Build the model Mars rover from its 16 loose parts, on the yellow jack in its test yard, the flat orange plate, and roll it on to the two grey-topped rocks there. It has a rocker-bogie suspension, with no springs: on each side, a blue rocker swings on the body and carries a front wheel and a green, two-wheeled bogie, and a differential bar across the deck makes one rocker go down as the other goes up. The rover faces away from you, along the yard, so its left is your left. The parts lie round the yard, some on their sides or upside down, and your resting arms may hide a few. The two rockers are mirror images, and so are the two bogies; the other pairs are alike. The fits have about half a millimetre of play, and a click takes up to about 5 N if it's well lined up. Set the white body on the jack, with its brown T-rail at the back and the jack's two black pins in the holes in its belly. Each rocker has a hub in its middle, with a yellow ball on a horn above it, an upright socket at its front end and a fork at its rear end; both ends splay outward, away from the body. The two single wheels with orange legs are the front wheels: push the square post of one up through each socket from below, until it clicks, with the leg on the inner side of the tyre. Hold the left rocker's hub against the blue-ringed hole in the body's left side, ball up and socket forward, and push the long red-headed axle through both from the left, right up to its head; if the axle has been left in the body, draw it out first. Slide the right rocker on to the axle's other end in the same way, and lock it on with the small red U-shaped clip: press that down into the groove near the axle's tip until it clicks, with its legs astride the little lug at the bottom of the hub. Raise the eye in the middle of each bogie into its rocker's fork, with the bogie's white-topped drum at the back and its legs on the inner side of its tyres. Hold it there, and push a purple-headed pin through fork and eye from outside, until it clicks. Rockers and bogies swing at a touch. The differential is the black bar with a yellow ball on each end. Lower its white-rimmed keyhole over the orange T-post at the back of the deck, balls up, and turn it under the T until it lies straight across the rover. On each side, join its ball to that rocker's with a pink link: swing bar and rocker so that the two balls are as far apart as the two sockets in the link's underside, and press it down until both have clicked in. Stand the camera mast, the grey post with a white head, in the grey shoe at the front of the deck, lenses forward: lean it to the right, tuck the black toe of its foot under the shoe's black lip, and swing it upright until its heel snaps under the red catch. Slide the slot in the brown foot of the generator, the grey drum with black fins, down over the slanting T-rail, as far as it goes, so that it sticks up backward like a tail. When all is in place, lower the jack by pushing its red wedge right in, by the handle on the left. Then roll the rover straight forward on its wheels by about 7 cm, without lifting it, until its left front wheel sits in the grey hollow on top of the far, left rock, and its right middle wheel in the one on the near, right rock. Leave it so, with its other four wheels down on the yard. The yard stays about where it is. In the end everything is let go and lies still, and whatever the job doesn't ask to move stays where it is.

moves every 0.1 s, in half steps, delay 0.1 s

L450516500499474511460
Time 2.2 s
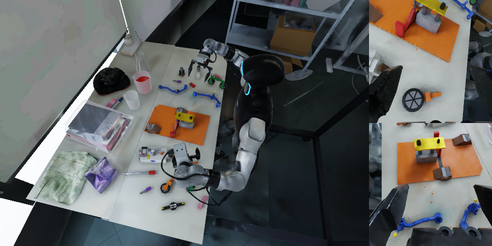C558 R512679432463558428409493541082e573666456 L503694339508555583596472509082e543672298

L402532499496448522460
L368540496496430530471
L360538492493426533490
L360538490493426533500
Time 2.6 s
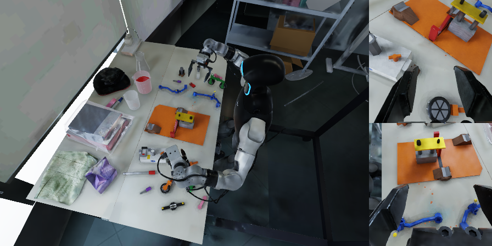C558 R512679432463558428409493541082e573666456 L487700340477555581591483538041e541677301

L360536490491426534500
L410520490494452523500
L458504491495478512500
L488492493495494505500
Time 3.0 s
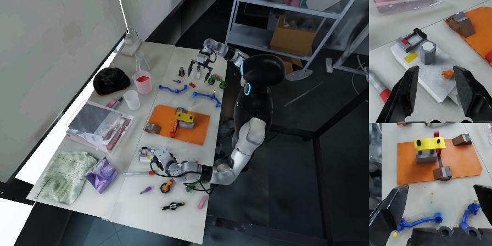C558 R512679432463558428409493541082e573666456 L467707340443551564573497568040e539685308

L494492502
L497492503
L497490503
L497492503
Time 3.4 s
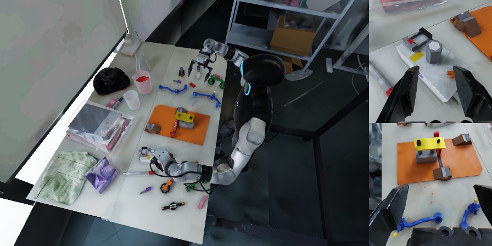C558 R512679432463558428409493541082e573666456 L466707339441552562571498570040e539685308

L497494503
hold
hold
hold
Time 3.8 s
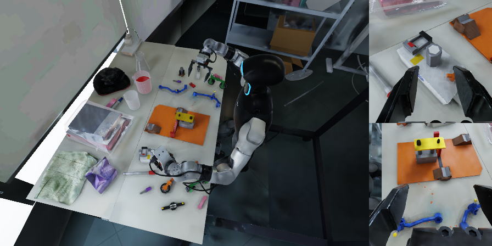C558 R512679432463558428409493541082e573666456 L466706339440551562572499570040e538684308

hold
L486504510499500502500
L474508520495500504500
L468518526
L471530529
L479528523
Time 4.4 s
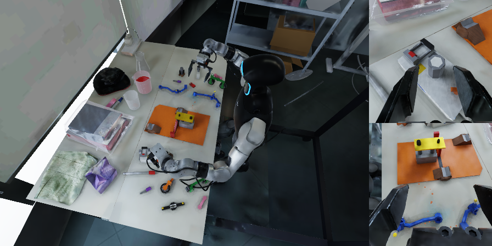C558 R512679432463558428409493541082e573666456 L461707343439551561572502570040e535684311

L486524516
L492514509
L498508507
L501504504500500500460
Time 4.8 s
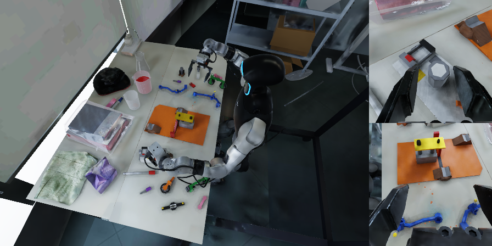C558 R512679432463558428409493541082e573666456 L459710345439552560571502570040e532685314

L502502506500500500460
L502504506500500500476
L501504504502500499479
L501504504502502499479
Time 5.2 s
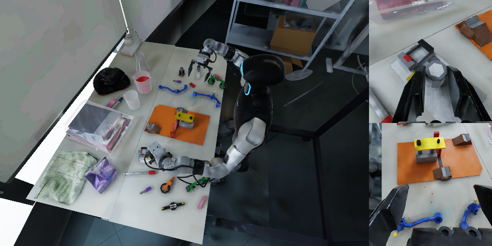C558 R512679432463558428409493541082e573666456 L459710345439552560571502570022e532685314

L501504504500500500479
L502492501
L502480501
L502454501
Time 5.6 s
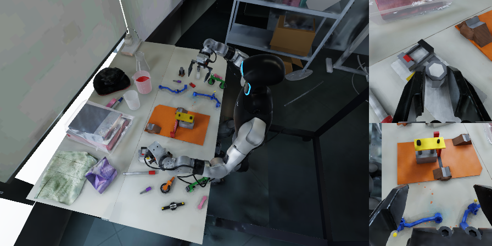C558 R512679432463558428409493541082e573666456 L459710345439552560571503570022e532685314

L498428501
L494434502
L495456504505502505490
L497478503
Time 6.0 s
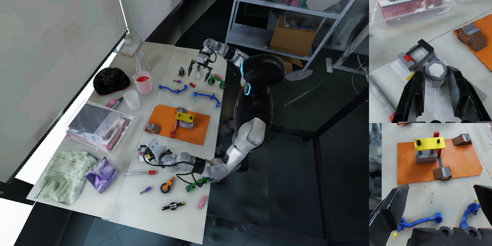C558 R512679432463558428409493541082e573666456 L459704345440554558571502571022e531682313

L496478501504502505490
L494478500504502505490
L494478500504502505490
L494482500
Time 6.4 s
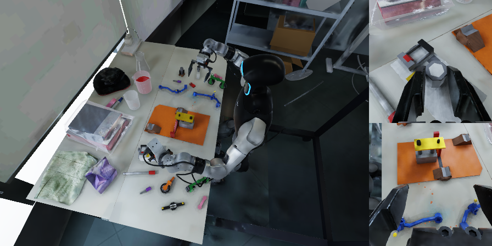C558 R512679432463558428409493541082e573666456 L459703345440554559571502570022e531682312

L496490499
L498494501
hold
hold
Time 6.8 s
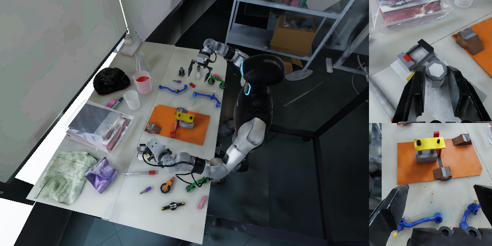C558 R512679432463558428409493541082e573666456 L459701345439552560571502570022e531681312

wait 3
R492518477494494500500 L518480499500504500490
R481536455487488499500 L537460498500508500490
R475548441483484499500 L551446498500512500490
R481540455489486497500e480510495 L542462503501510498490
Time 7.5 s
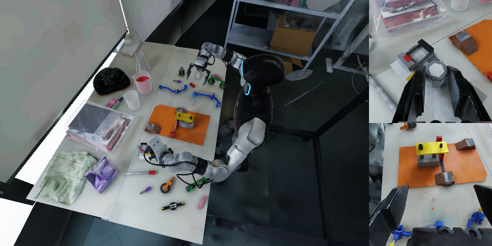C558 R510683427466554423407495537082e571669455 L462696345441552562573503568022e532680310

R485542454489490497500e484506496 L541474521503508497490
R487544446482490497500 L546482539503508495490
R482548430477490498500 L555480547501508496490
R487534448483492499500 L541488536501506498490
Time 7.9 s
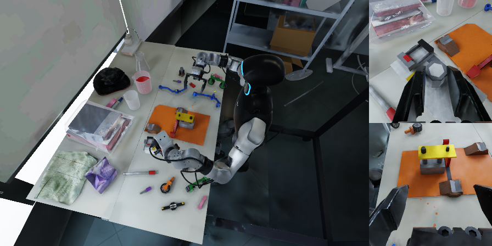C558 R506691419472547416405500531082e567673453 L470689349445551566578502563022e534679307

R493518475494496500500 L543492540501506496490
R498504492e499488504 L544494546501504496490
R499500496e500484506 L554492557501506496490
R500496494 L538494539
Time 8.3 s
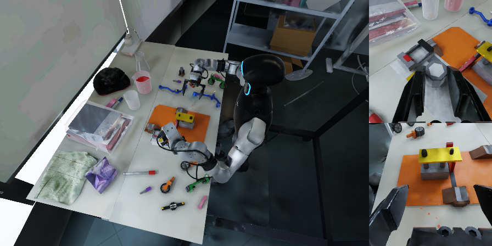C558 R505695414474544414405502530082e565676452 L478686358449551569581501559022e533681309

R498494492 L534498540499504496490
R499492496 L535500550499502496490
R499494498 L544500567501506496490
L531506543e486506525
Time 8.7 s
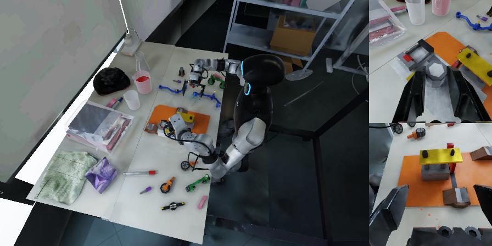C558 R505695414475543414404502529082e565674452 L485683367451550572583501556022e530683315

Re502486506 L532510545496504495490
Re500484506 L535508559499506496490
L544510573500508494490
L537514558500508492490
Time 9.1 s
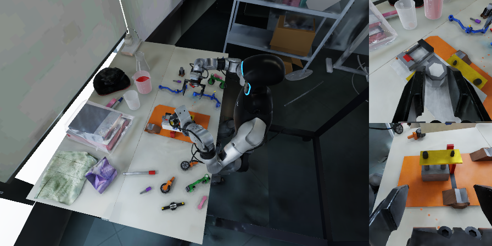C558 R505694414475543414404502529082e565673453 L490682376451550572584503555022e527683319

L533514549500506492490
L524514541498502494490e495494504
L525512543498504494490e495488495
L519512536
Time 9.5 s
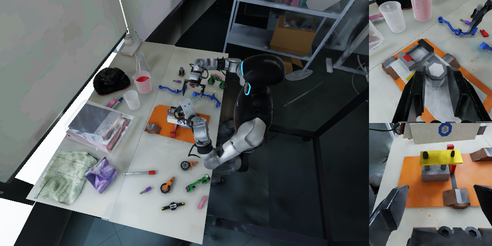C558 R505694414475543413404502529082e565673453 L494683384454550573585503552022e525683323

L520510534502504493490
Re499486504 L513512523
Re499486504 L510508520e495488491
L510508520e495484489
